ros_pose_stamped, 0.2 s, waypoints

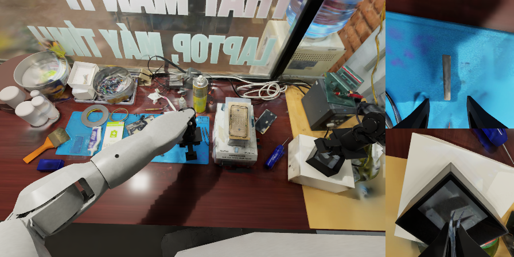R 301 -481 185, 0 0 -100, 99 -13 0, 7. L 502 -11 38, -3 -2 -100, 9 100 -3, 40. Base. Head -12 62. Camera 170 47 818, 46 -10 -88, -21 -98 0
right_pose: {position: {x: 0.3015, y: -0.4814, z: 0.1852}, orientation: {x: -0.751, y: -0.661, z: 0.000, w: 0.001}}
right_gripper: {position: 0.0071}
left_pose: {position: {x: 0.5022, y: -0.0108, z: 0.0377}, orientation: {x: -0.046, y: -0.999, z: 0.012, w: 0.014}}
left_gripper: {position: 0.0400}
base: {forward: 0.0000, left: 0.0000, turn_left: 0.000}
head: {pan: -0.214, tilt: 1.081}

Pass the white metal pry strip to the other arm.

right_pose: {position: {x: 0.3000, y: -0.4816, z: 0.1847}, orientation: {x: -0.746, y: -0.666, z: 0.006, w: 0.002}}
right_gripper: {position: 0.0000}
left_pose: {position: {x: 0.5076, y: -0.0089, z: 0.0350}, orientation: {x: -0.047, y: -0.999, z: 0.010, w: 0.006}}
left_gripper: {position: 0.0415}
